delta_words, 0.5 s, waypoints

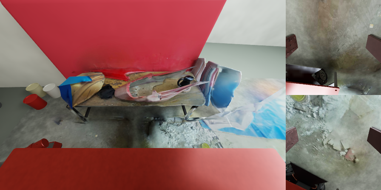R 660 846 -70, 14 99 10, 55 0 -83, 94. L -611 887 71, 1 100 0, -17 0 99, 94. Base. Camera 876, 0 79 61, 100 0 0

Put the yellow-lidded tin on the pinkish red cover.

R right 0 L right 0 tipaway 0 B525500501
